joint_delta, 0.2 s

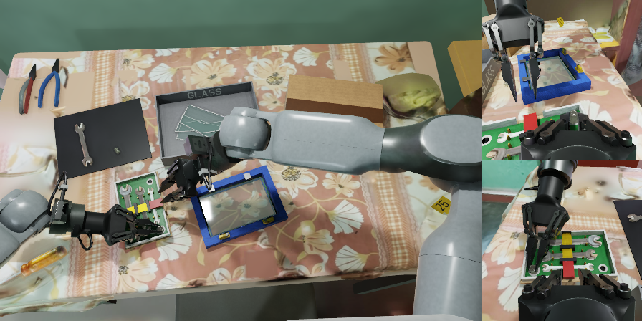R joints 32 71 -80 89 68 -23 -35, 403 204 74, -16 65 -74, 97 24 0, 28. L joints -40 -11 106 -97 -53 -25 55, 332 219 39, -1 -88 -48, -100 2 -2, 13. Camera 117 26 916, 41 -1 -91, -4 -100 0

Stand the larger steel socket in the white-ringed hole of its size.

R500500500500500500500499 L526483507533467454512487
